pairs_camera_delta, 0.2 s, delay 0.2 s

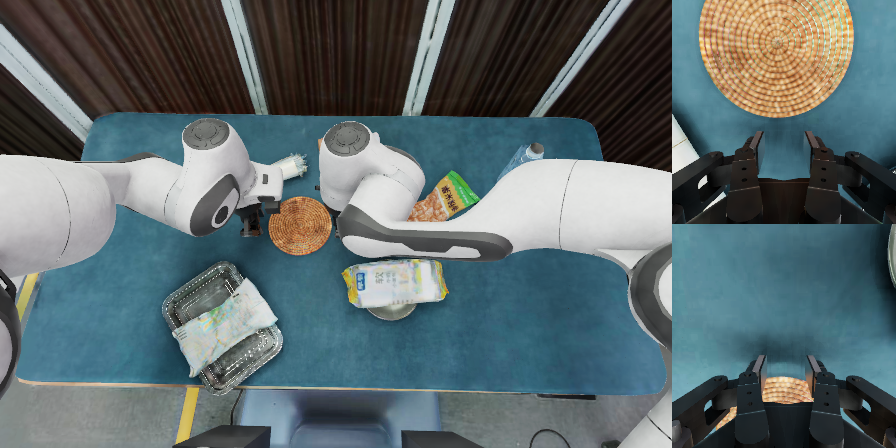R 10 -3 874, -2 39 92, 0 92 -39, 36. L -180 -6 864, 4 40 92, 2 92 -40, 36. Camera 843, -1 -37 -93

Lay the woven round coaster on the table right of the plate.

R: position x=-3 y=-1 z=+16 rotation rx=+1.0 ry=-0.3 rz=+0.2 grip=+1 | L: position x=+1 y=+3 z=+24 rotation rx=+1.5 ry=+0.5 rz=+1.0
